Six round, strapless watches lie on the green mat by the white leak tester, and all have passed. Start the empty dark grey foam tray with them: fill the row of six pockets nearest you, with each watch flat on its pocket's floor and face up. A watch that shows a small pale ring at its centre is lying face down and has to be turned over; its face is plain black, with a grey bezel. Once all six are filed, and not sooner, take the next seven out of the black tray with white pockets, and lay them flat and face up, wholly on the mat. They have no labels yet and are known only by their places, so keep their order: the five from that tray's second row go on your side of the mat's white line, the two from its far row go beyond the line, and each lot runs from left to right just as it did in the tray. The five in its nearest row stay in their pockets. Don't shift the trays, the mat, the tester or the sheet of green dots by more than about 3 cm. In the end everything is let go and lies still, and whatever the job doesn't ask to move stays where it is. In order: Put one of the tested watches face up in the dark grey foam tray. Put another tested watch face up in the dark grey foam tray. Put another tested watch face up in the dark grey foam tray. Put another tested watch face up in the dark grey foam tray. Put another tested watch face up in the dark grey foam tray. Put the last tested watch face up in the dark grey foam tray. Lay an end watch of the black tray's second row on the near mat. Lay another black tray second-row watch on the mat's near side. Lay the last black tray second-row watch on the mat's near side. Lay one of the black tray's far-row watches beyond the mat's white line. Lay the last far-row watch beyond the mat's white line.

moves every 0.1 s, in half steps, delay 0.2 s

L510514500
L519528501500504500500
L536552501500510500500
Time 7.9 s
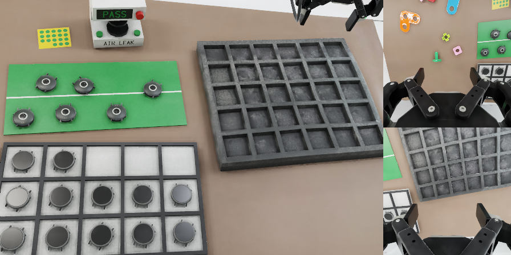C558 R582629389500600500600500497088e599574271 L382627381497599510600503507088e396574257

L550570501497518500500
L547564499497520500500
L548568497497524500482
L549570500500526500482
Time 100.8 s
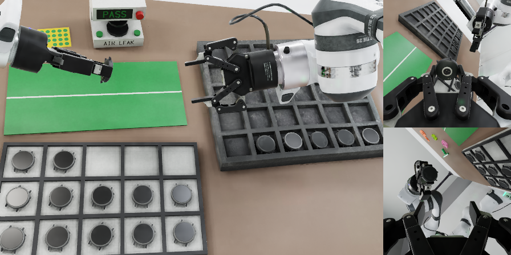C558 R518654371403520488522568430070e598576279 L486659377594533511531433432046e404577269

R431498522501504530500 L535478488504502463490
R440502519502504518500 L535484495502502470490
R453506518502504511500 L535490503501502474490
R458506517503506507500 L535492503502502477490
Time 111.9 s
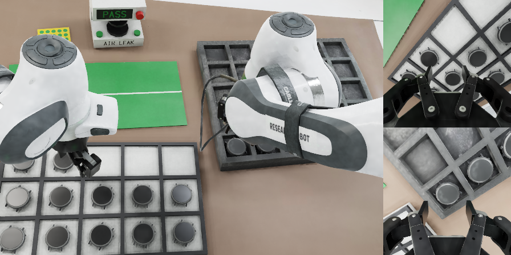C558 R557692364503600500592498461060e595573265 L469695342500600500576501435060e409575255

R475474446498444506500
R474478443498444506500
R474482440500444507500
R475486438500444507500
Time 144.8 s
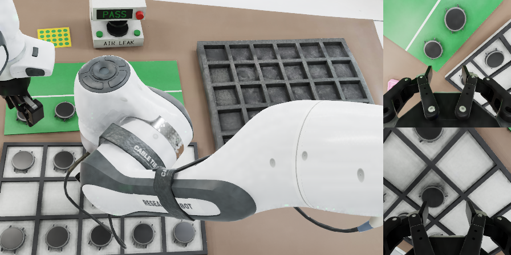C558 R487697335500600500565500576060e577579277 L440695368500600500576500435060e405577265

R490546476 L499498380
R500542490 L493496402506498502500
R506540499 L491512425509496501500
R506536502504504498500 L490528444509496501500
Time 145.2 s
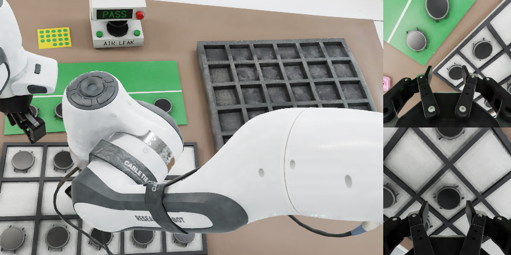C558 R484702330499600499564502577060e575580278 L442695356500600497575498434060e405575259

R508530503505504496500 L493544461507496500500
R509526504505504496500 L495554472507494500500
R511516505505504496500 L497548483507494500500
R511510505508504496500 L500544490504494501500
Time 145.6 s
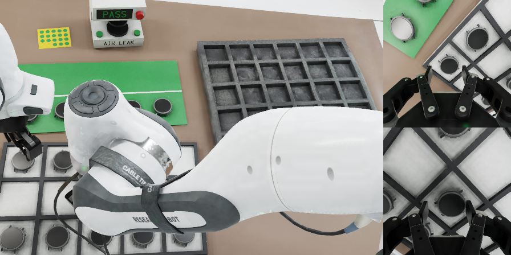C558 R483706330498600497564503576060e574582280 L441700350500600498574499433060e405574255

R511506505508502496500 L500536493504496501500
R511506505508502496500 L503532495504496501500
R511506505507502497500 L502524497504496501500
R511504505505502496500 L501516496504496501500
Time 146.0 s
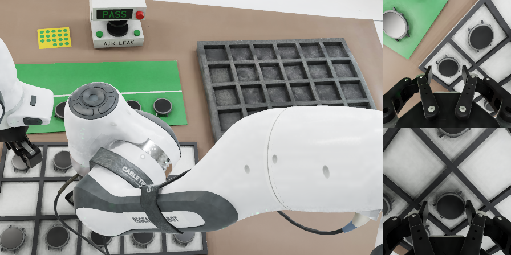C558 R483707330498600497565503576060e574582280 L441704350501600499575499434060e405575257

R509504504505502496500 L501512496506496502500
R508502503 L501508496506496502500
R504500501503502500460 L501508496506496502500
R503498500501502498460 L499508494506496502500
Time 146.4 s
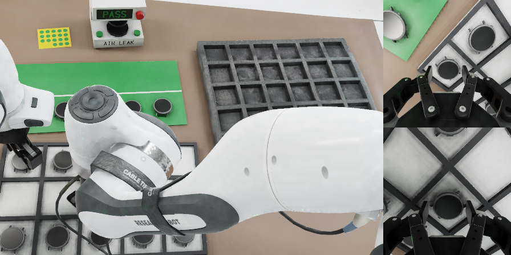C558 R484708330500600500565500576060e574582280 L441706350501600499575499434060e405575258

R502498501500500500460 L497508493
R502496501500500500460 L493504495
R502486501500500500460 L491500499502498504460
R502476501500500500460 L490496500500500503460
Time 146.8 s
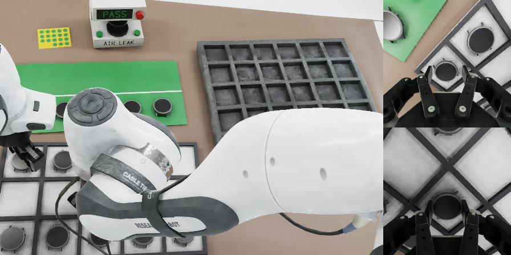C558 R484708330500600500566500576046e573582280 L442707349501600500576499435060e405575258

R502462501 L492494501500500503460
R503448500 L494494501502500501460
R504442498 L497484500502500501460
R503442495 L498474499500500500460
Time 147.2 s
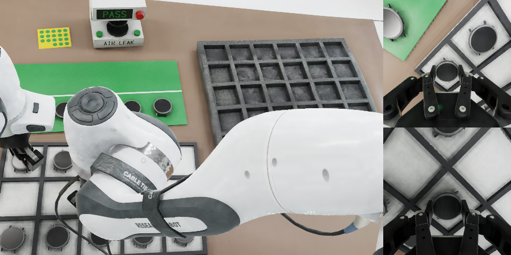C558 R484706331499600501566500575046e574581279 L441707349500600501576500435046e405575257

R503454492 L500466497
R501468491 L500460497
R498480489493500500490 L501460496
R498488489493500500490 L501464496
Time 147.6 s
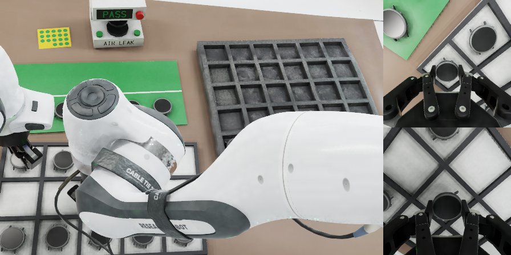C558 R485700332500600504566498575046e576580276 L441705349500600502576501435046e405575256

R498490489493500500490 L502466497
R496488492493498500490 L504468498
R496488495 L506470499
R497492498 L506472499
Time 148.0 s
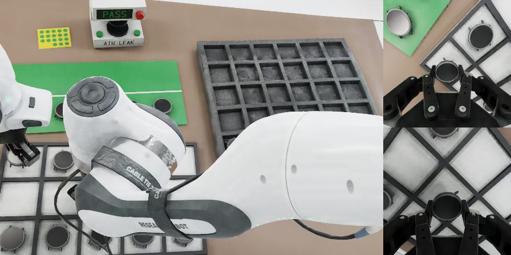C558 R485700331500600501566499575046e576580276 L440701349499600502576502435046e404574253

L506478499
L507482497
L507486497
L507488497
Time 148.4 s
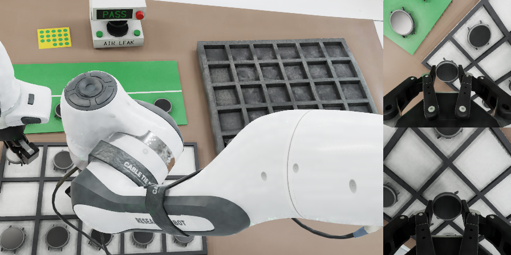C558 R484698330500600500565500576046e576579276 L440699349499600503576502435046e404574251

L507488497
L507488497
L507490500
L507492500
